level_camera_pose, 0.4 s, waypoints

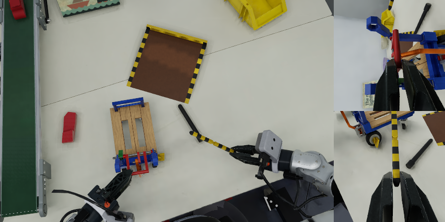R 159 848 200, -89 38 26, 33 12 94, 8. L -84 806 140, 63 16 76, 2 97 -22, 7. Camera 947, 0 94 34, 100 0 0
R540712300411538526533512594008 L479701285563516576502597478007

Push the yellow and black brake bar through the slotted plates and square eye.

R532715294411545500502503600000 L479701285563516576502597478000
